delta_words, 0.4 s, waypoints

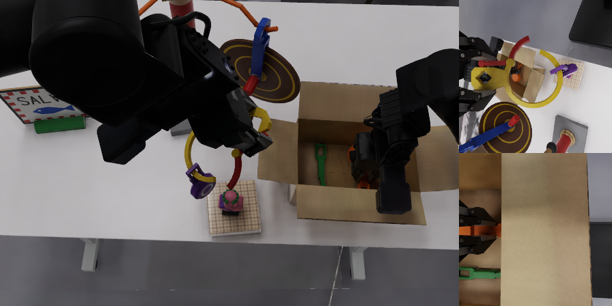R 266 821 320, 2 100 -1, -100 2 6, 15. L 32 529 272, 49 86 17, -32 0 95, 45. Camera 861, 0 91 40, 100 0 0

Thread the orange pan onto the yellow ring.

R up 37 away 1 tipaway 0 close 15 L right 0 tipaway 0 close 45
